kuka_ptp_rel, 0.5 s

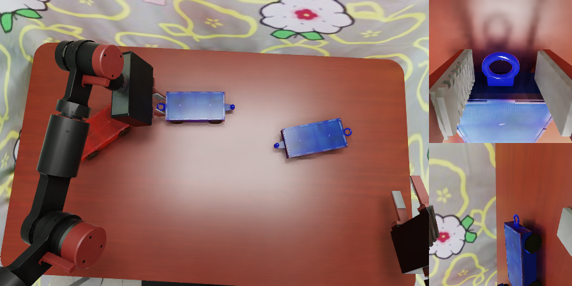R joints 55 -101 -61 -118 70 33 22, 315 -409 120, 93 -1 -36, -36 3 -93, 70. L joints -136 -116 88 -50 0 93 -106, 534 137 39, 0 -34 -94, 100 0 0, 37. Camera 294 2 805, 18 0 -98, -1 -100 0

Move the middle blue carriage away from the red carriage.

L: PTP_REL {A1 0.41, A2 0.08, A3 -0.06, A4 -0.06, A5 -0.32, A6 -0.53, A7 0.09}
L: GRIP(0.0)
